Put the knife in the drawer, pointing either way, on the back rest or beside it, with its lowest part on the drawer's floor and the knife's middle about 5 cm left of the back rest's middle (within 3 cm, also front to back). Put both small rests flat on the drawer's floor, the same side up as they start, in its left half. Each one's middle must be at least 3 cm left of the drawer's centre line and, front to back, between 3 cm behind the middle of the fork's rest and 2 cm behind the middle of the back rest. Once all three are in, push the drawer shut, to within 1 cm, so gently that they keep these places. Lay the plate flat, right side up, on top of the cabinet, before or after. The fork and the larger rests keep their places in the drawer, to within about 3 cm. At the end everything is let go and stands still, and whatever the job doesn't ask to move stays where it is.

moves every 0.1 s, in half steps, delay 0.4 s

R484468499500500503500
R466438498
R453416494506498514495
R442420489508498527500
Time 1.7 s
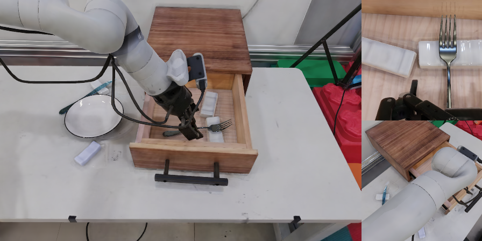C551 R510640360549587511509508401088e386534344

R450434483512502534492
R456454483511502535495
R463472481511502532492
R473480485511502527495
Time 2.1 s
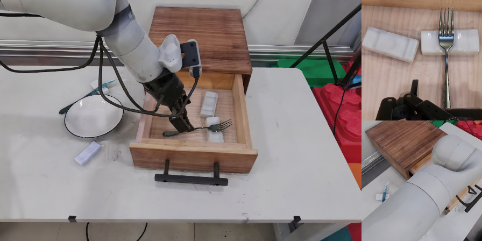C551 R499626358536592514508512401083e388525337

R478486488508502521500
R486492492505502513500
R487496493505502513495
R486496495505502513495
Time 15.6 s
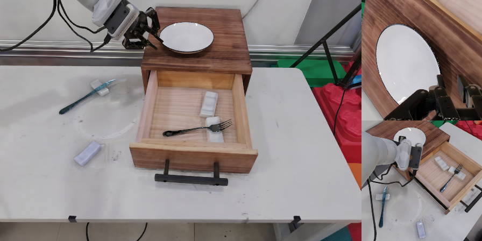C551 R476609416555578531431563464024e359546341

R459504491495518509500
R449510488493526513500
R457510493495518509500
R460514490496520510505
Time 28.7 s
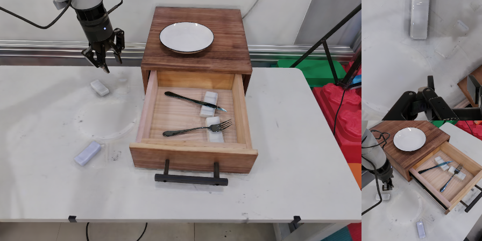C551 R439628408508599507565489575050e375549350

R472526509497502503505
R472526509497504503505e501502501
R468528511496504504500e501502501
R479516508
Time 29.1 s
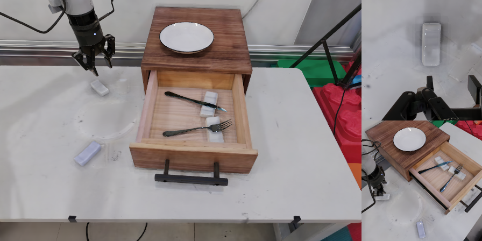C551 R429635412504600504569494572051e374553351

R490516505
R493520502499502501500
R490520502
R492516503497502503500
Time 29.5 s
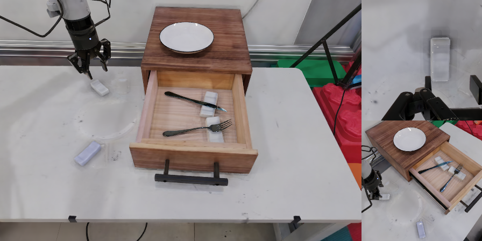C551 R425639413502600502571497570055e374554351

R493514502
R496514502
R496512502499502501500
R493512502
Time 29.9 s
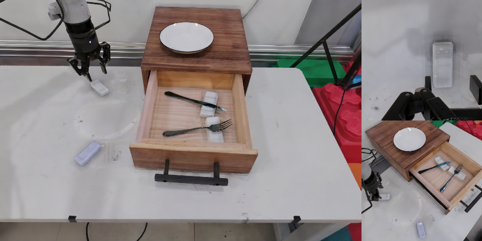C551 R423643414502600501572498569055e374556352

R496508502
R497504500e503492497
Re503490497
hold
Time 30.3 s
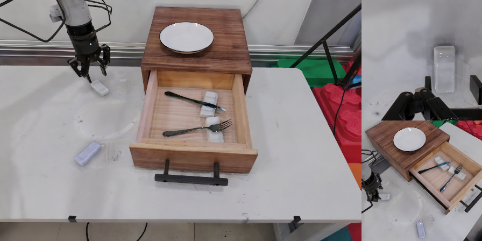C551 R422645414500600500573500568055e375556353

hold
hold
hold
hold
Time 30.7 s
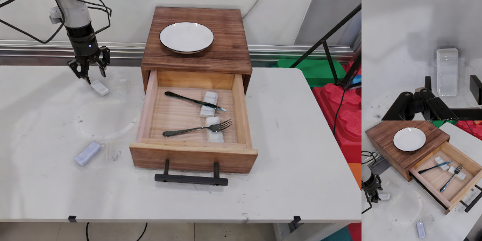C551 R422646414500600500573500568055e375556352

R500516500
R499534499
R497540497
R494538497
R497534500
R497532500
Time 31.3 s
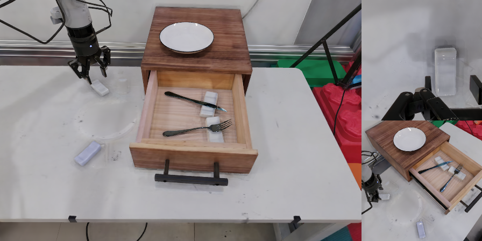C551 R423648414500600500573499568055e374557353

R497520500500498500464
R497508500500498500464
R497502500500498500475
R497502500500498500489
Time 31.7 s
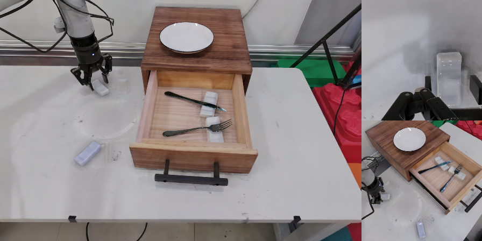C551 R422655414500600500573500568050e373560353

R497502500500500500489
R499500501500500500489
R503472500
R508444497
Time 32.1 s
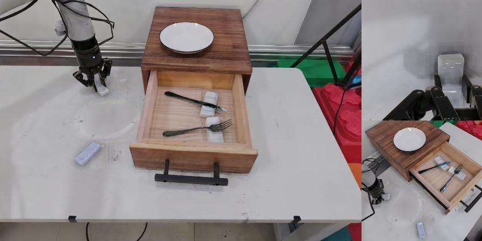C551 R422656414500600500573500569031e373560353

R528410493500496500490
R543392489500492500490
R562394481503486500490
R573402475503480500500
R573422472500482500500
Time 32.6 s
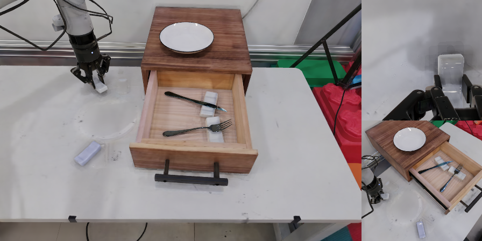C551 R424644413500600499570501571027e377554352

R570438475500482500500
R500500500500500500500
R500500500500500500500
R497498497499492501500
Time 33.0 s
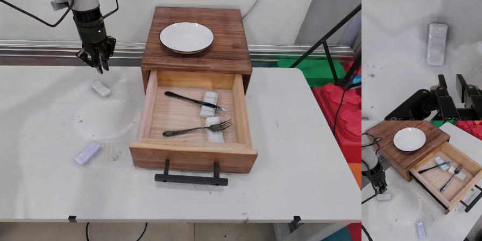C551 R435628408500600500561500579020e384547351

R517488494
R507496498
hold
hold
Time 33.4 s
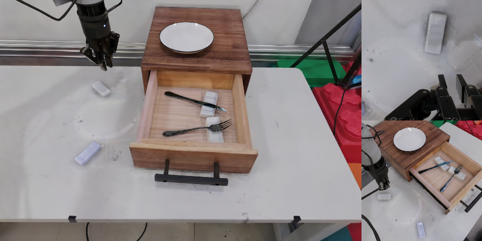C551 R438626407499600499558501582020e387545351

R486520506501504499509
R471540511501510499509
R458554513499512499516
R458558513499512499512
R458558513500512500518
